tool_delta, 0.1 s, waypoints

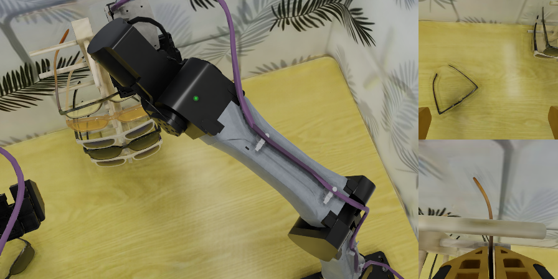R -112 713 370, -30 66 69, 93 4 37, 1. L -312 741 134, -17 88 45, 94 1 35, 93. Camera 1056, 0 95 30, 100 0 0

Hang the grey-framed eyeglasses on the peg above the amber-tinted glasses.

R497500502500501500499 L500500500
